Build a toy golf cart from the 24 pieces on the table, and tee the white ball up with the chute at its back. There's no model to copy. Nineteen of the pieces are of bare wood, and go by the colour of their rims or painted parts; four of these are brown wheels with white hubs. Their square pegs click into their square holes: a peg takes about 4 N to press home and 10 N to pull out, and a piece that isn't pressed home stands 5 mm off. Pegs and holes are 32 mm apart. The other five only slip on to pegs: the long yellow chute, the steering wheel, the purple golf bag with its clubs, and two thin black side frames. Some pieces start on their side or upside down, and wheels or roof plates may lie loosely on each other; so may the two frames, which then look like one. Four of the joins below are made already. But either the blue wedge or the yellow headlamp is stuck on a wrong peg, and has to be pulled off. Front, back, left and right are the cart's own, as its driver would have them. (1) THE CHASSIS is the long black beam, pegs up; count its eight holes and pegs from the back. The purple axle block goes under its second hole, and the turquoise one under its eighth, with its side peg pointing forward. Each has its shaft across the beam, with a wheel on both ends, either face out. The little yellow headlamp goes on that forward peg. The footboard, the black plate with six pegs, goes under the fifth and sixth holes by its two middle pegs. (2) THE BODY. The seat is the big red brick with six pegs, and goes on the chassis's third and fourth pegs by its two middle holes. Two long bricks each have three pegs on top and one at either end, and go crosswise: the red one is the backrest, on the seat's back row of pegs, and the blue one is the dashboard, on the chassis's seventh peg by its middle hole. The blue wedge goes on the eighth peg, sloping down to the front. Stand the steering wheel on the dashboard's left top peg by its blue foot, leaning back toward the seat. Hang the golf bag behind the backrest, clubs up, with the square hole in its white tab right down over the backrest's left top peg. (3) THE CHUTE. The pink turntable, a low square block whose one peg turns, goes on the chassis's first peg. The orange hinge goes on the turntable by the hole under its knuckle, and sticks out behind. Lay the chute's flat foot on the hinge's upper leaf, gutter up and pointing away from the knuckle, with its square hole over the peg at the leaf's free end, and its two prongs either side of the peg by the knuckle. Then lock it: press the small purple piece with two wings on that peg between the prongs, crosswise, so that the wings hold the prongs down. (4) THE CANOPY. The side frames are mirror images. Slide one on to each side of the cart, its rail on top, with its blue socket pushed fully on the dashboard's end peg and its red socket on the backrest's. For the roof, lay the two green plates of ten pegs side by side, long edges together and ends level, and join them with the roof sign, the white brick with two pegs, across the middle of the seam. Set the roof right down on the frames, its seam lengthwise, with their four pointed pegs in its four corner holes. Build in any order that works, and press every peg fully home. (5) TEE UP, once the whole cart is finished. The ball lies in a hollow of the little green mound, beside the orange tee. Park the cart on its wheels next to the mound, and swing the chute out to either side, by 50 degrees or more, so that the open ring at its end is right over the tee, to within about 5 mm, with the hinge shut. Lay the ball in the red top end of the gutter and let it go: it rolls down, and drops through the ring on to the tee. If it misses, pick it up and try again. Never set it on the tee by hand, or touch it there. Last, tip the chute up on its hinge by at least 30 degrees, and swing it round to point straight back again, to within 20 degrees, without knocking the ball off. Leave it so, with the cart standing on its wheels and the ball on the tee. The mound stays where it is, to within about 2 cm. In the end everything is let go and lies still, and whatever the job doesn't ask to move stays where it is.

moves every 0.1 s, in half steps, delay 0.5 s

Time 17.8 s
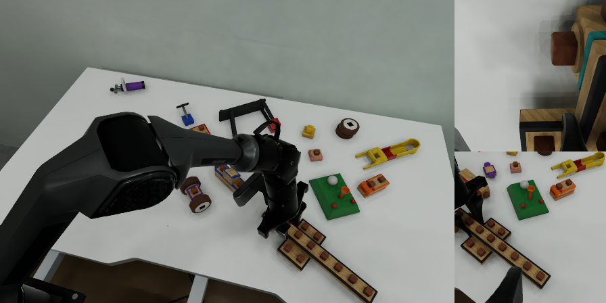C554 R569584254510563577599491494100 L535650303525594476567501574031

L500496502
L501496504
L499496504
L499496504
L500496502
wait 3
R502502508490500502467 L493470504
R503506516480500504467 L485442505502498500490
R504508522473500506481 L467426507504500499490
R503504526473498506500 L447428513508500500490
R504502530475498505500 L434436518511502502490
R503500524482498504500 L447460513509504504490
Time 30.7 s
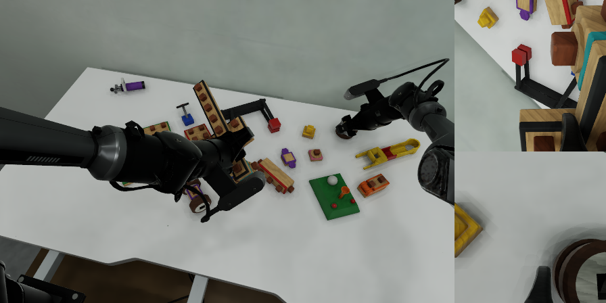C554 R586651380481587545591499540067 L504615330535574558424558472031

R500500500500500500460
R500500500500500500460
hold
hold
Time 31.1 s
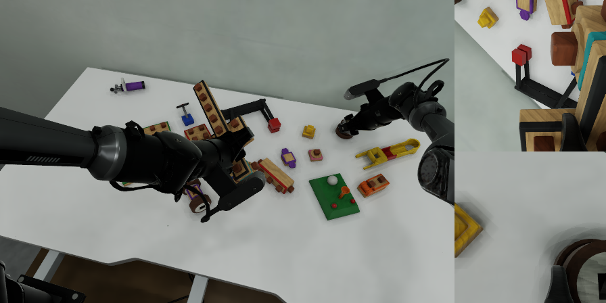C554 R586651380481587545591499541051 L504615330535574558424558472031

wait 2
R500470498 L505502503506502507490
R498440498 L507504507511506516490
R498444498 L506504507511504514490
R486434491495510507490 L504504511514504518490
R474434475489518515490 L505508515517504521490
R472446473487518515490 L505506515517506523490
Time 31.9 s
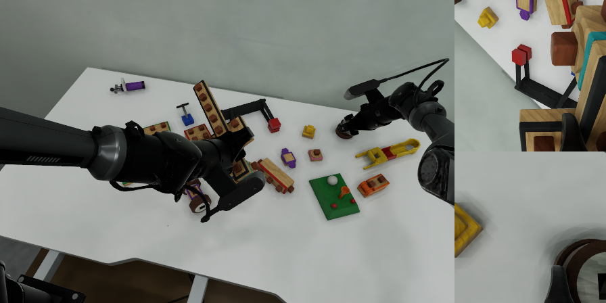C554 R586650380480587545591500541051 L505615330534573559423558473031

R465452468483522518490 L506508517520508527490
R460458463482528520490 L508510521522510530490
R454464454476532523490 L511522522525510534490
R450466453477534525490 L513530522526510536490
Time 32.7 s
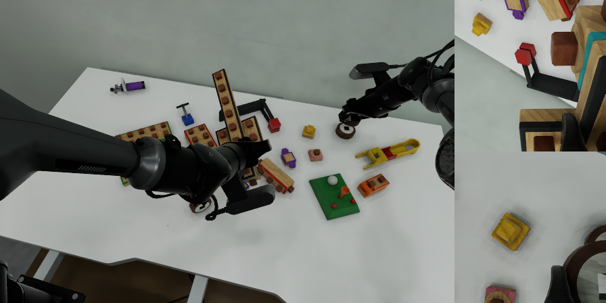C554 R578634372476590537596517522051 L509619333525570567409540491031

R443480452477534529490 L491494508
R444480454477534529490 L491494506
R444482456475534528490 L491494506
R446482456475536528490 L493496506
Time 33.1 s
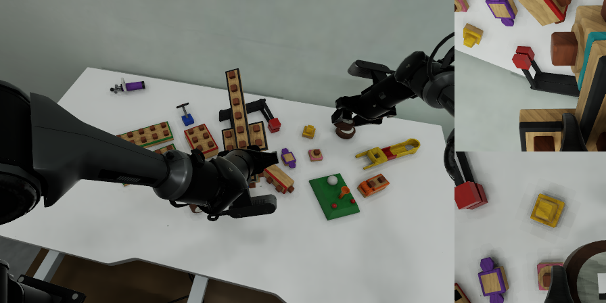C554 R569630363471591528595531497051 L511623334521568570405532498031

R446484454475536528490 L495498503
R444484454475534530490 L496498501
R444486454477534529490
R444486456477534529490
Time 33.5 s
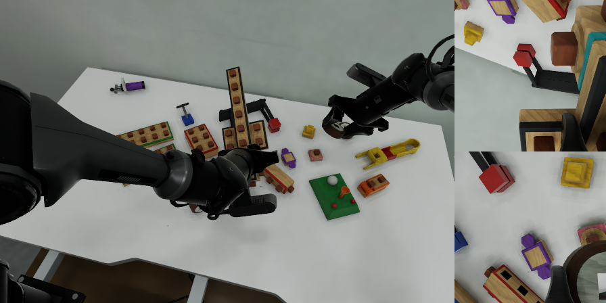C554 R562628357464590522588541477051 L510622335520567571405531498031

R446488458477536527490
R447490460477536527490
R447492460477536527490
R447492462479538527490
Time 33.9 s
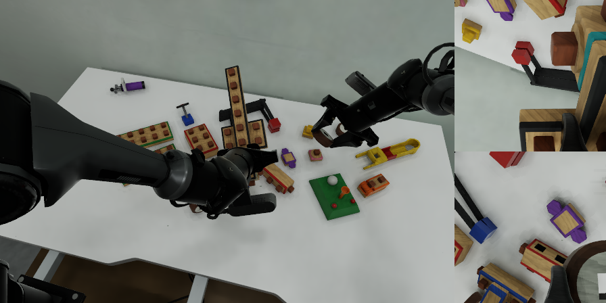C554 R553626348455588517575548454051 L510622335520567572405531498031

R449492461479538527490
R449494461479538527490
R450496463477536527490
R454498466479534525490
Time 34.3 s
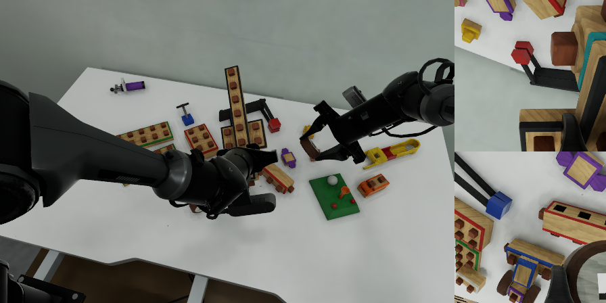C554 R543625339444582513555549432051 L510622335520567572405531498031

R467498476485526517490
R471502486490520512490
R474504493496514509490
R474506495495512507490
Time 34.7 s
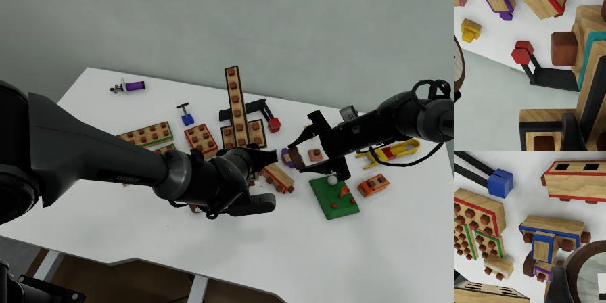C554 R535625332436576514534544417051 L510622335520567572405531498031

R479504496497510505490
R481504498499508504490
R483506497499506504490
R485506497499506504490
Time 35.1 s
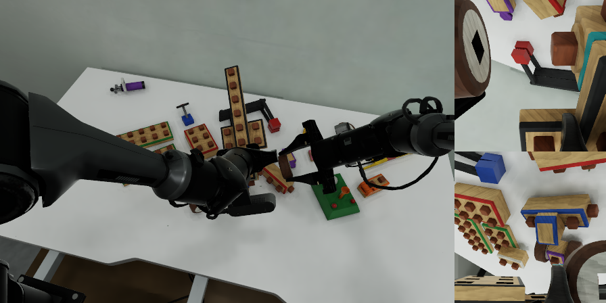C554 R530626328433572516523541412051 L510622335520567572405531498031

R485508495497506505490
R489508496496506503490
R494506499
R498506500
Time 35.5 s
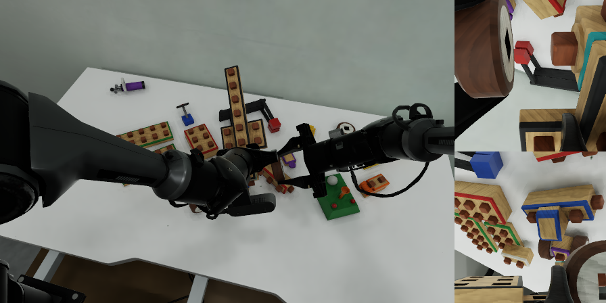C554 R527627328432571517520540411051 L510622335520567572405531498031

R500506500
R500506500
R500506500
R500506498
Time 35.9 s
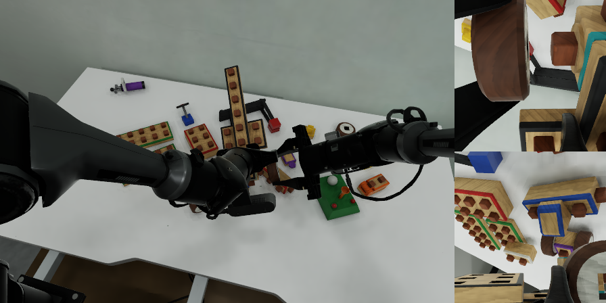C554 R525627327431570517518540410051 L510622335520567572405531498031

R502504498
hold
hold
hold
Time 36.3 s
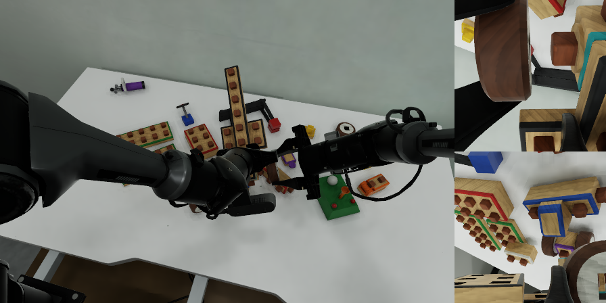C554 R525627327431570518517540410051 L510622335520567572405531498031

R494500501504500501490
R488498502506500501490
R489498504506500501490
R488500502
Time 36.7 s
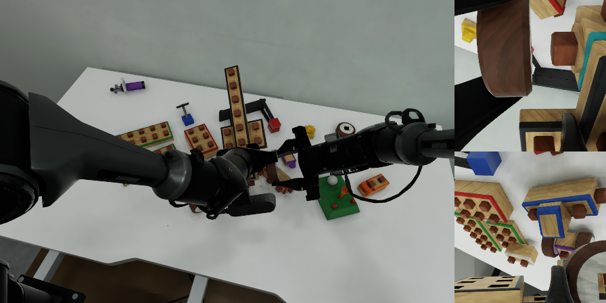C554 R525627327431570518516539409051 L510622335520567572405531498031

R492500502
R494502499
hold
hold
hold
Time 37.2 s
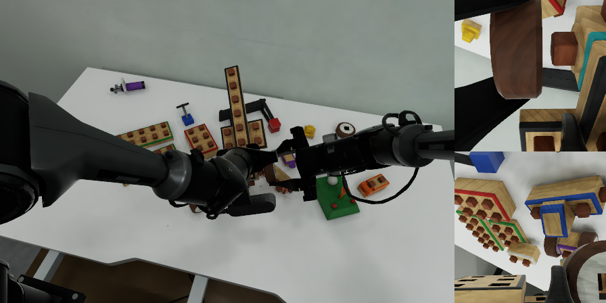C554 R523628328431569520516541410051 L510622335520567572405531498031

hold
hold
R500498502
R496500501
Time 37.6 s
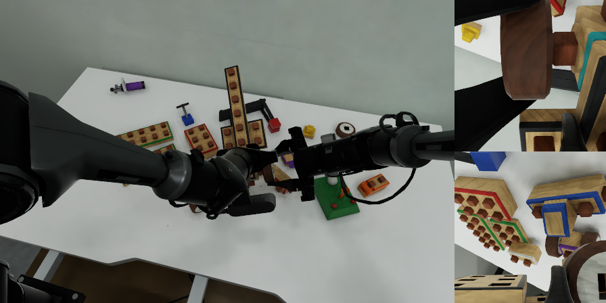C554 R523628328431569520515541410051 L510622335520567572405531498031

R494500501
R492500502
R490502502
R492502502
R494500501
hold
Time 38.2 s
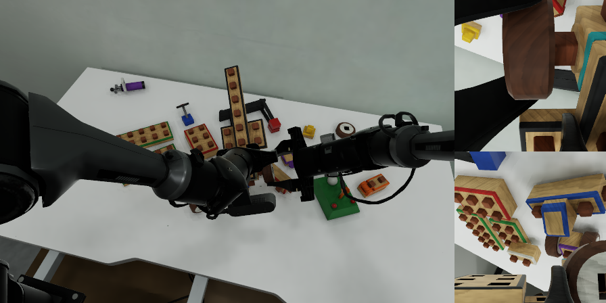C554 R522628327431569520516542411051 L510622335520567572405531498031

hold
hold
R482504493500496502490 L516488499501502496490
R466508484499494504490 L532478496502506491490
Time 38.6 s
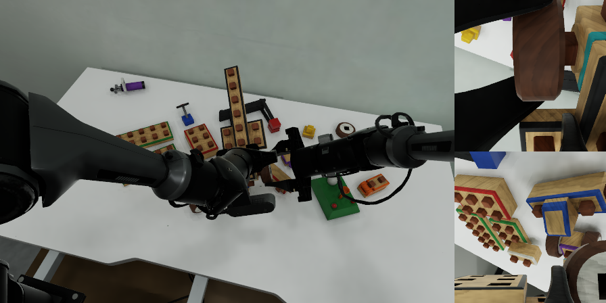C554 R521628328431569520516542410051 L510622335520567571405531498031

R464508483499492504490 L538472494502506489490
R465506477495490505490 L545466493501508485490
R470506475495492503490 L545468491501508485490
R473504477495490503490 L543470491501508485490
R480504482496492503490 L533476493502506487490
R487504484496494503490 L525482495500504490490
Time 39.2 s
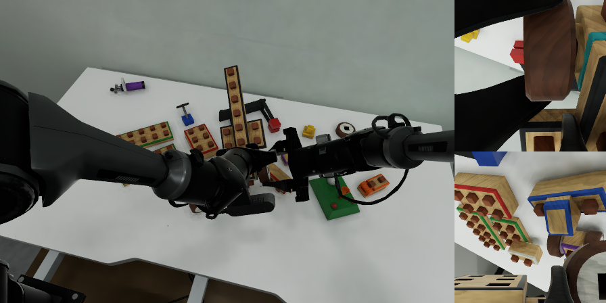C554 R519629328430569521515543411051 L510622335520567572405530498031

R491502486496496501490 L522486496500502492490
R494502489 L518490496501502494490
R496502491498496500490 L512492498499500496490
R498502492 L508496498
R503502495500498500490 L504498499500500498490
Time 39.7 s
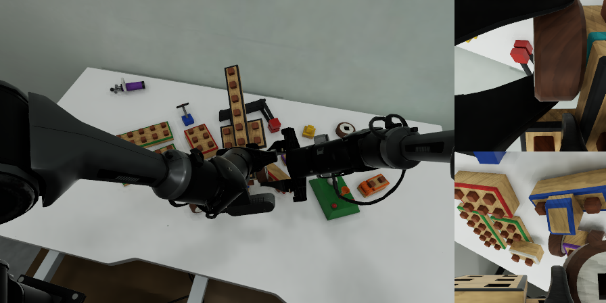C554 R519629328430569521515543411051 L510622335520567572405530498031

R505502497 L500502500500498500490
R505500497
R505500497
R503502495
R503502495
R503502495
R501500496
R501500496
R501500496
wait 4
R500500498500500500514
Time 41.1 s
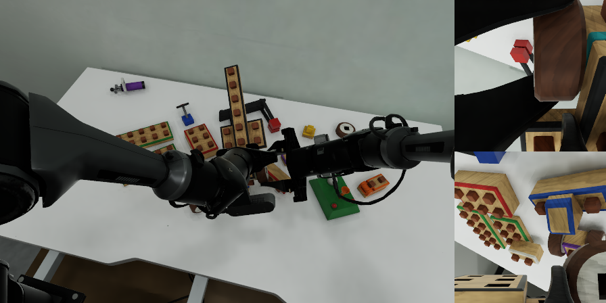C554 R519629328430569521516543411051 L510622335520567572405530498031

R500500498500500500512
R500500498500500500509
hold
hold
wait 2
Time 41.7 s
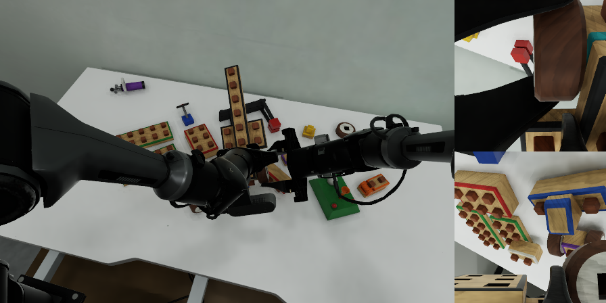C554 R519629327430569520516542411061 L510622335519566572405531497031

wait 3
R522480496 L478496480
R543460489 L455492460
R537462492 L460490465
R547464503 L477476476499496494490
R559466510 L489466484496490489490
R575462515 L487460484493486487490
R562470534504494489500 L487464486488478482490
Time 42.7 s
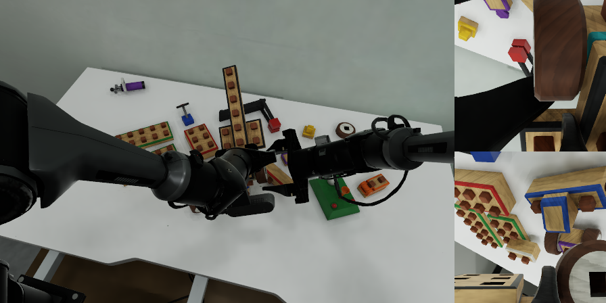C554 R523626326431569520517543411061 L505622332518568572405530496031

R546482546509486476500 L490468490485472478490
R534494554512480467500 L494468493483468475490
R527508554511478463500 L497468496482466473490
R525516552511476463500 L498470498482466471490
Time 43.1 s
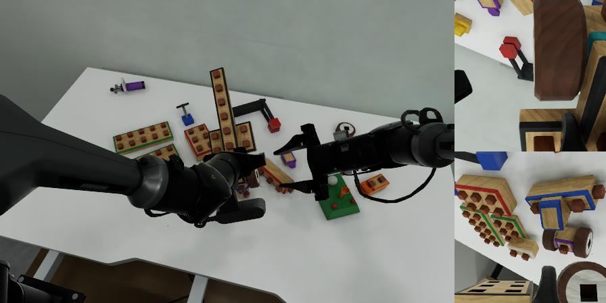C554 R533622327431570520517542411061 L503617330518568571407536489031

R523516554511476463500 L498474498482466471490
R524516556510476461500 L498476498482466471490
R524516556510478461500 L498476498482464471490
R525516554512478461500 L498478498481464469490
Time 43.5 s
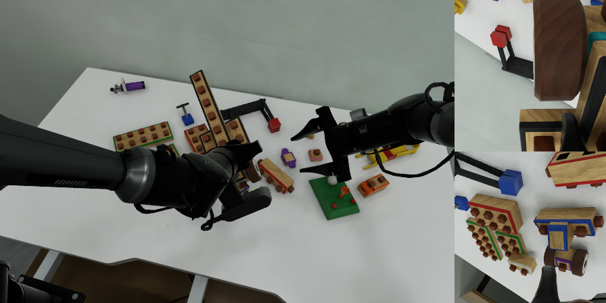C554 R540621336443580518535544417061 L502613328514573567417545469031

R525518554513476463500 L500478498481464469490
R526520556513476463500 L500480498481464469490
R524520556512476461500 L500480498481464469490
R524522556512478461500 L500482498481464467490
